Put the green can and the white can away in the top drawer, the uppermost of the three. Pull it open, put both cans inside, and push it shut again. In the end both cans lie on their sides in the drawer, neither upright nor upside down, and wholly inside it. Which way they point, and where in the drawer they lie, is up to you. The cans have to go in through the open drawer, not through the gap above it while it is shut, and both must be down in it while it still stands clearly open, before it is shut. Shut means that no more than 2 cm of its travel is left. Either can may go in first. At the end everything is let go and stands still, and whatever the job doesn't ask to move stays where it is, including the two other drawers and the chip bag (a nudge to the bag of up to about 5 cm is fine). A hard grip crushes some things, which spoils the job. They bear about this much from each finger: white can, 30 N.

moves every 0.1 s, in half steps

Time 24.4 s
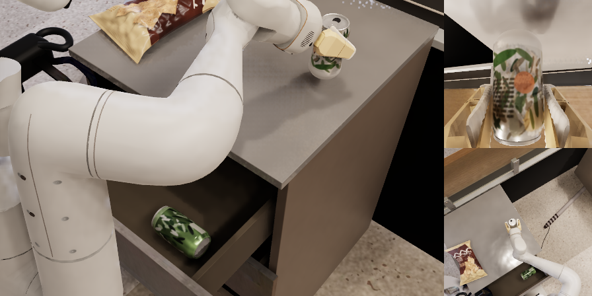C548 R558667471569557545553503415067e466615357

R497482495
R501492498
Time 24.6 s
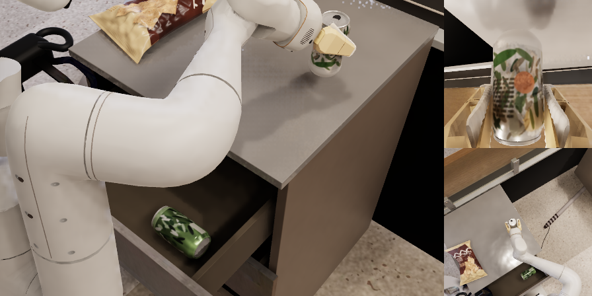C548 R557666471569557545553503415067e466615357

hold
hold
R485500493497504503500
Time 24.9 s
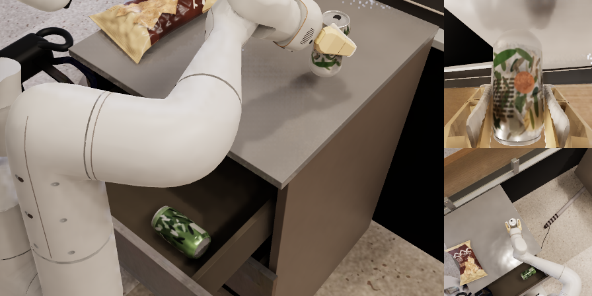C548 R557666470569558544552503415067e466615356

R470500488496506507500
R434498483493510515500
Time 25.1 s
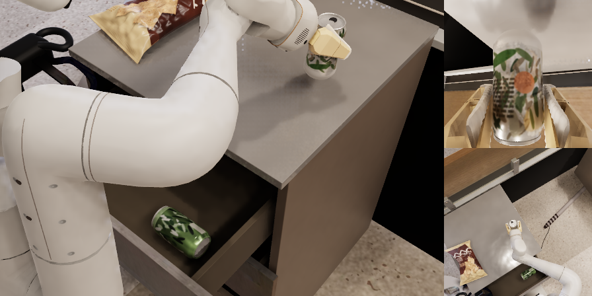C548 R553666468568562540549503413067e465614356

R408498472489514520500
R386494469490516524500
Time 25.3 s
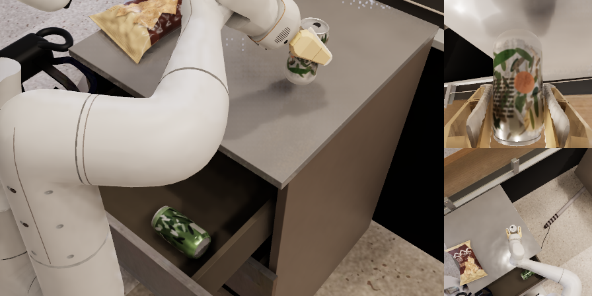C548 R543667464565569532543503410067e463614354

R377496464491520527500
R375492465493520527500
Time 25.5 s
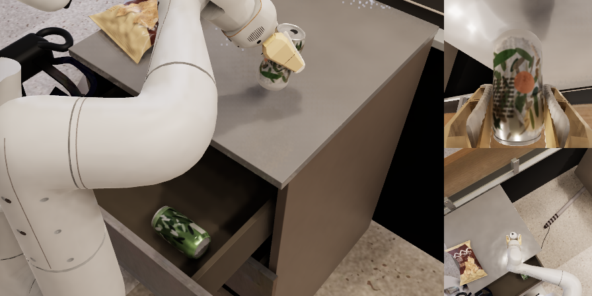C548 R530668459559577524534503406067e461614352

R375494464493520527500
R378494462495520528500
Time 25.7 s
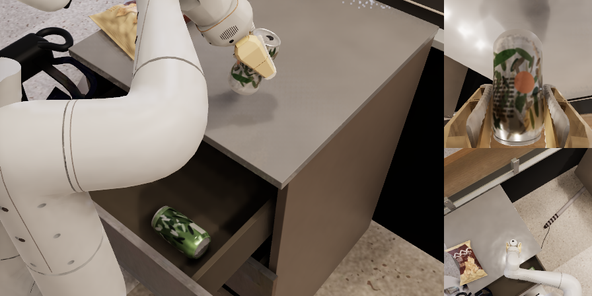C548 R521668455554582519528504404067e460613352

R377496464496520530500
R378496462497520528500
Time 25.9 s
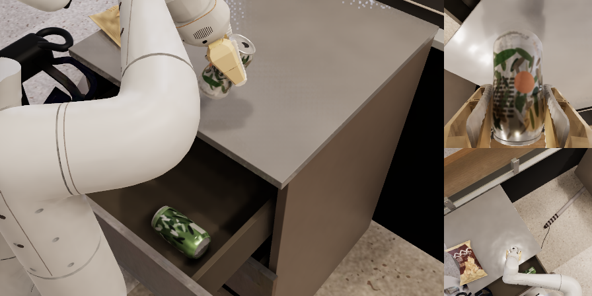C548 R504668450543590512517505402067e458613350

R378496462499520529500
R378496460501520530500
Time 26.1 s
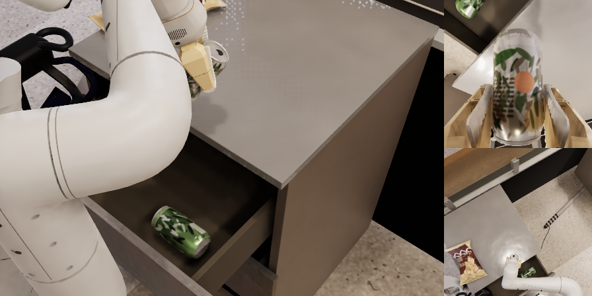C548 R491669445533594508508506401067e456613348

R381496459501522530500
R381504457501524530500
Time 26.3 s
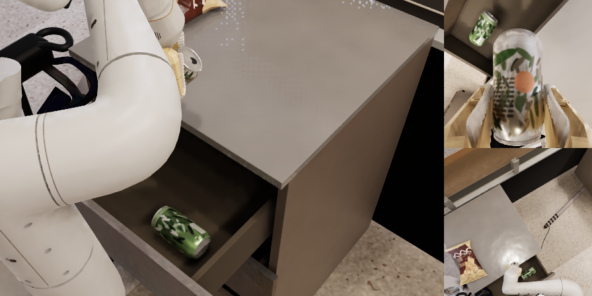C548 R481669442525597506501506400067e455613346

R381510459503524530500
R390536462505528535500
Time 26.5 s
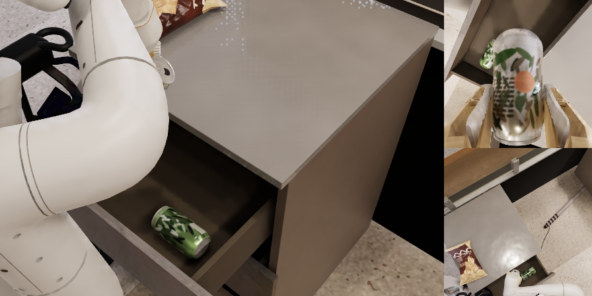C548 R468670438513599505491506401067e452613343

R399560469508532539500
R429588479511532537500
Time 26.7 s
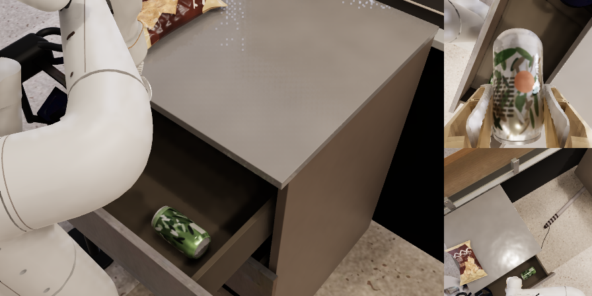C548 R456677435498600508479507403067e447613338

R449608490512532533500
R474622496511530531500
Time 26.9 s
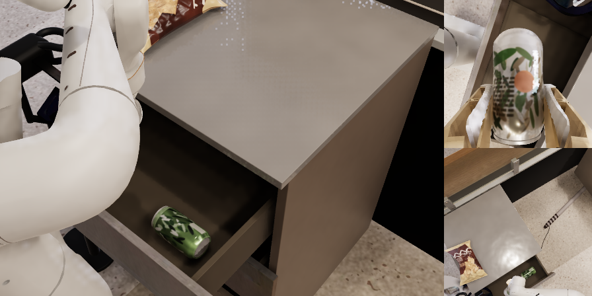C548 R449688435486598515466509406067e443614335

R488626505512526529500
R496628505510526526500
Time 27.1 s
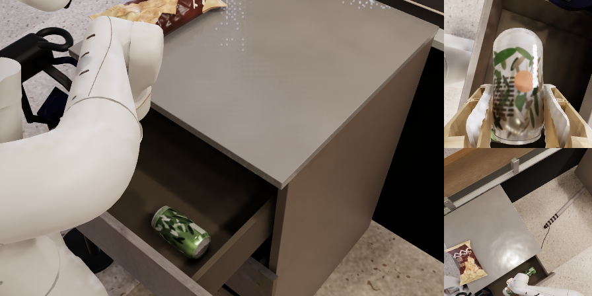C548 R447701436477595522456510411067e442613334

R496630505510524526500
R496630507513524525500
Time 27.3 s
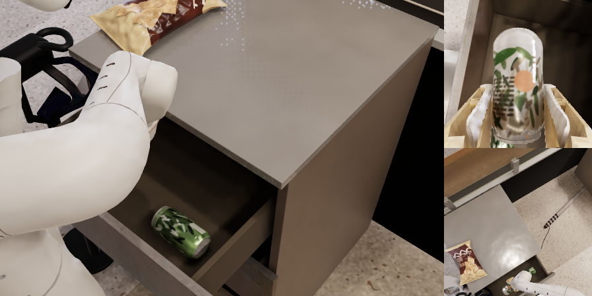C548 R446717439468589532445510417067e444613338

R496628505513524525500
R496616501508520520500
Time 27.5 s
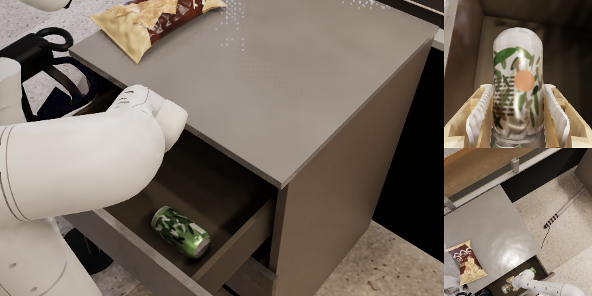C548 R446729440464584540438510422067e449613343

R497608497506514515500
R495588496501506509500
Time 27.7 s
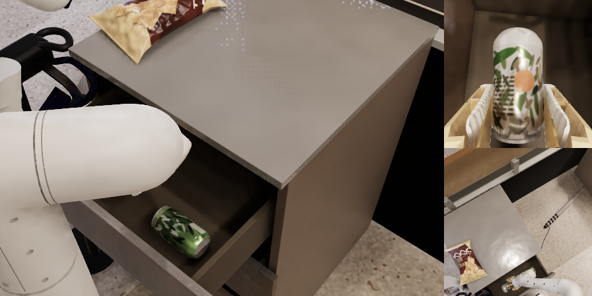C548 R445739441463582544435510425067e454614348

R497574491496504505500
R496552494
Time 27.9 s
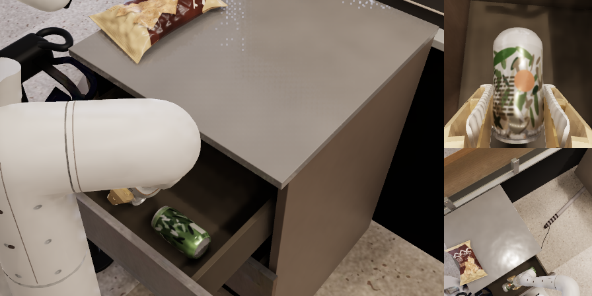C548 R446744440462582544433509426067e459615352

R496538494
R499520497500498500527
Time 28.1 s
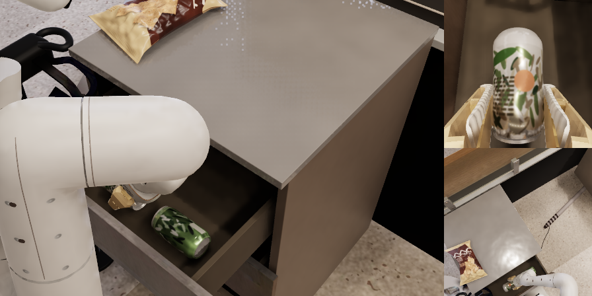C548 R445748440462582543433508426072e462616355

R496508499500498500527
R498502499500500500516
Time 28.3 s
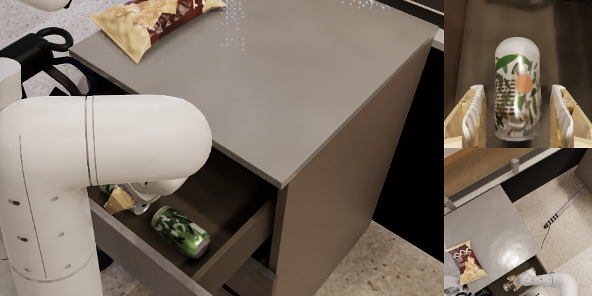C548 R445749440462582543434508426092e463616356

hold
hold
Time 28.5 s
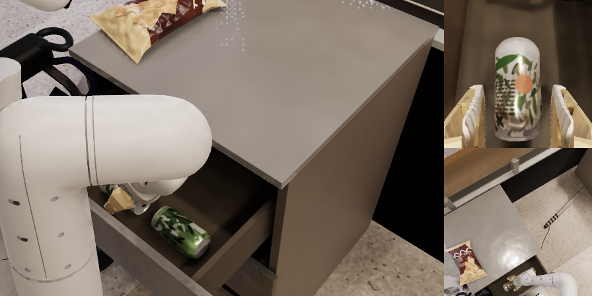C548 R445749440462582543434509426093e463616356

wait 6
R503484497
R507468492498500499500
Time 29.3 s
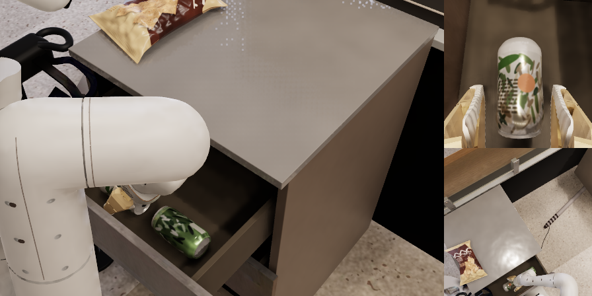C548 R445748439461582543434508425093e462616355

R519432487496500494500
R527404481494500492500
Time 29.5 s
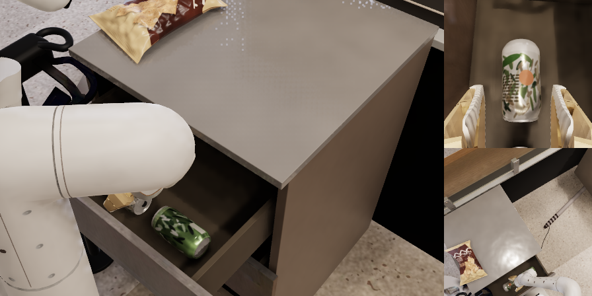C548 R447740436462584539434505425093e454614348

R530386472497500491460
R530384459495502490460
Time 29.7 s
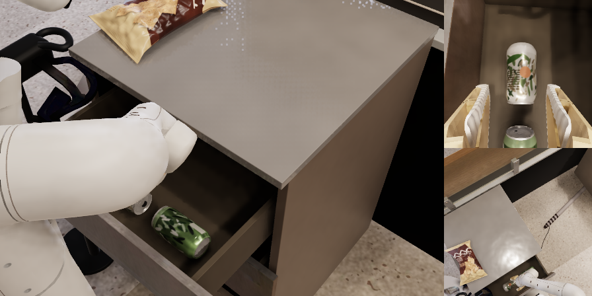C548 R449729432464586536435505424068e445613339

R530414428495504490470
R523442402495502488489
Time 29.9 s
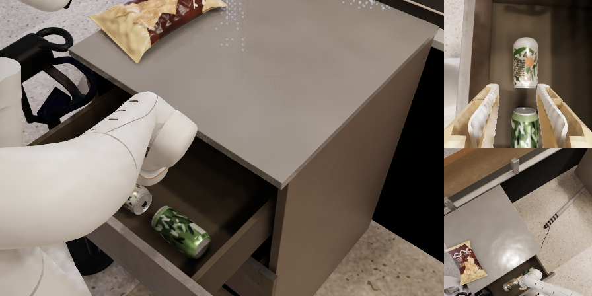C548 R452721423467588534435505424050e434613331

R518470380493504489500
R516484373495504490500
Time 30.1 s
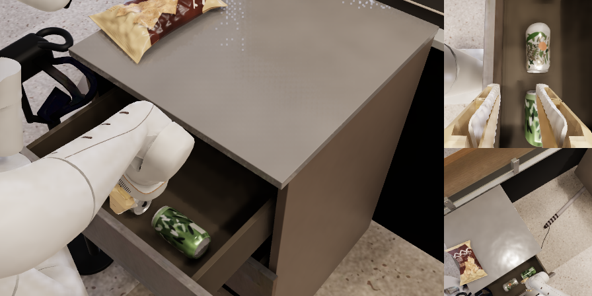C548 R454719410471590532435505424048e423615323

R515490368495504490500
R513488370492506491500
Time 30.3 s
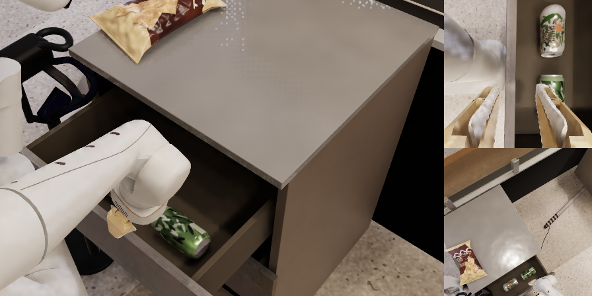C548 R455719396474592529434505425048e411617318

R512490372492506491500
R512490373495504490500
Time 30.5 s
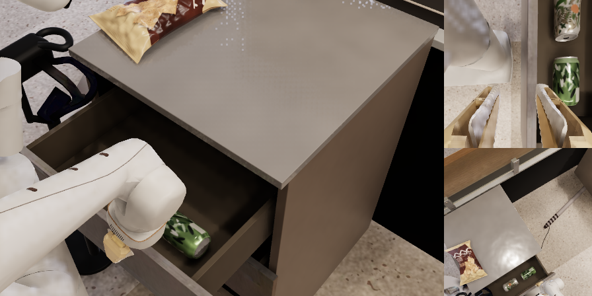C548 R456718382477594527434505425048e402620313

R511512394495504490500
R511532415495504488500
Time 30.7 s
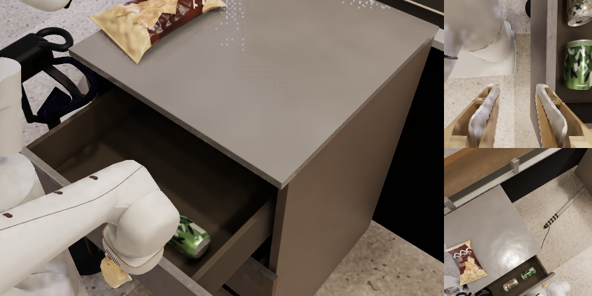C548 R458720372481595525433506426048e395622311

R512564451498504487500
R515586480500504487500
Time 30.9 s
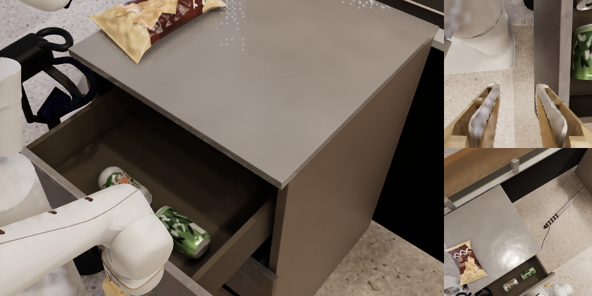C548 R460728368487596525432510428048e393623310

R523568507499500491500
R532544531500500494500
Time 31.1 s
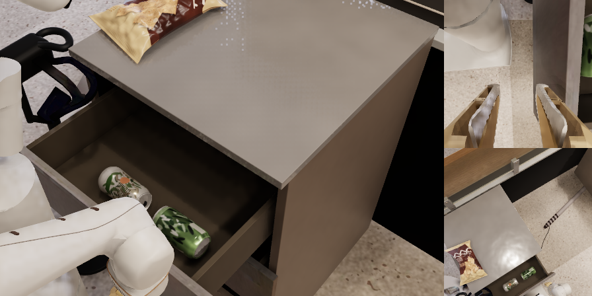C548 R463734370490596526431512428048e398622312

R538522546503498497500
R537510548503498497500
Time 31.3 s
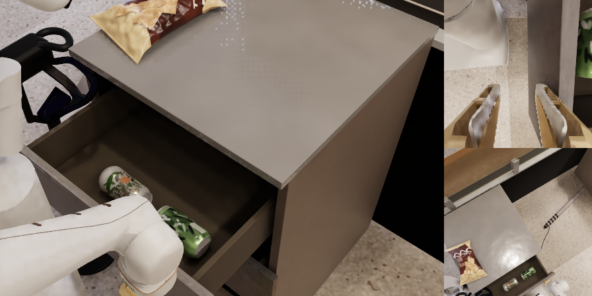C548 R466736373491596525432512428047e405620314

R554500572506500494500
R566498587508500490500
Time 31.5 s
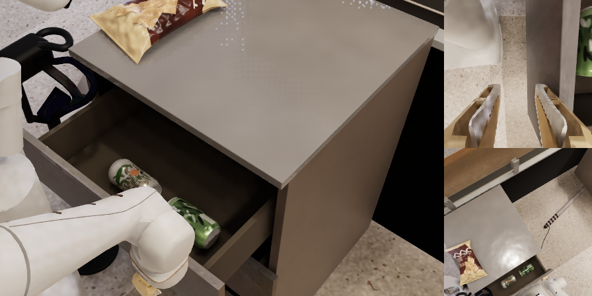C548 R472737380494596527432516429046e413617317

R568500594508500490500
R565500591508500490500
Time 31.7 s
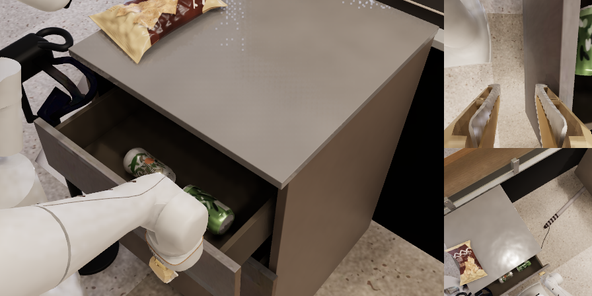C548 R480737388499596529432520430047e422615321

R566502589507502492500
R566502589507502492500
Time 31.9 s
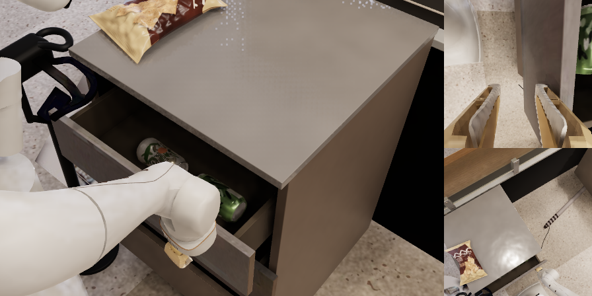C548 R487737397503595530432524431046e430614326

R563500586507500492500
R556500579507500492500
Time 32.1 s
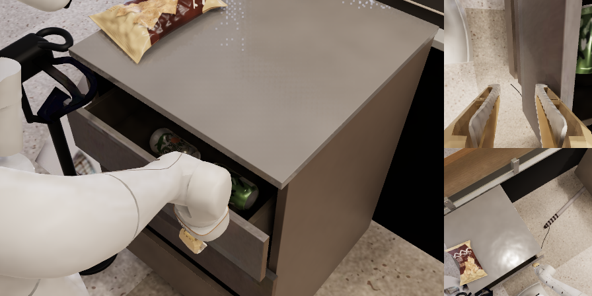C548 R492737403505595532432527431047e436613329

R543502562506500496500
R533500548
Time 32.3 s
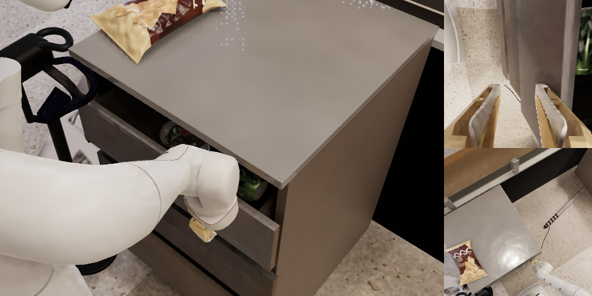C548 R498737411508594534433530432047e443613334

R523502533501500498500
R519500527
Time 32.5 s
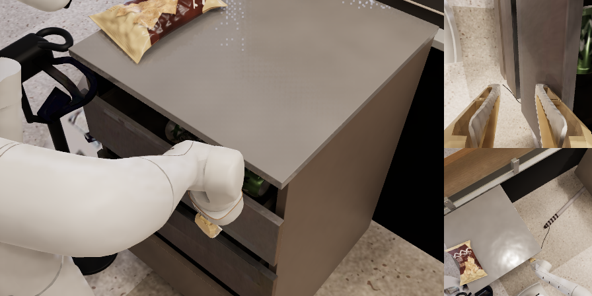C548 R500738413508594534433530432047e446613336

R511498518
R505498510
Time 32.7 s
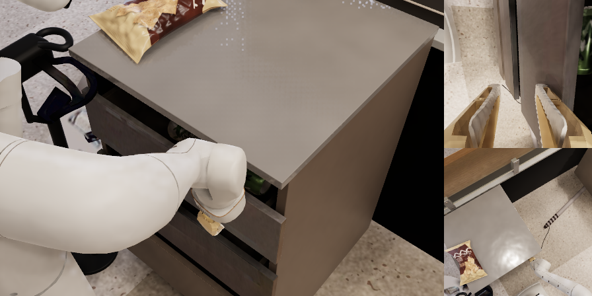C548 R500738414508594534433530432047e447613337

R502498507
R502496507
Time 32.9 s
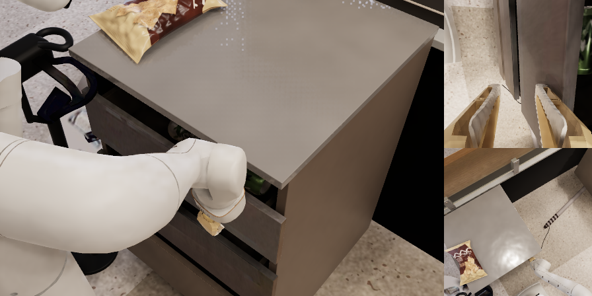C548 R500738414508594534433530432047e447613337

R502496507
R502496507
R502496507
R502496507
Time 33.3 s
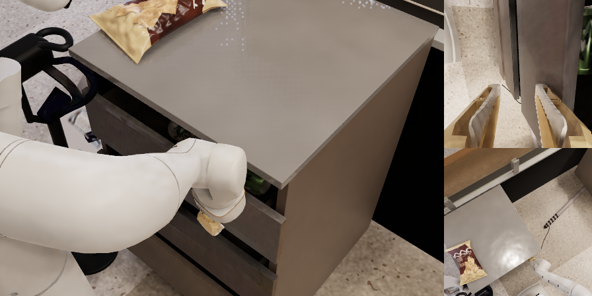C548 R500738414508594534433530432047e447613337

R494490498502500501525
R487484489502500501525
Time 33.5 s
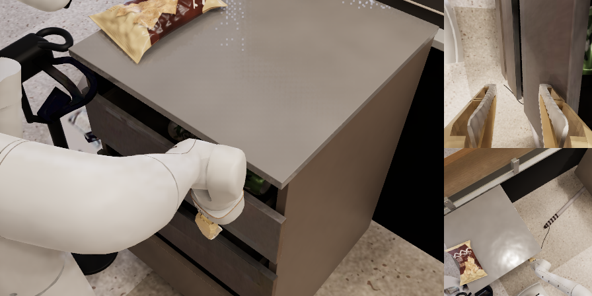C548 R499738412507594533433529432063e446613336

R477466474505500497514
R464456461
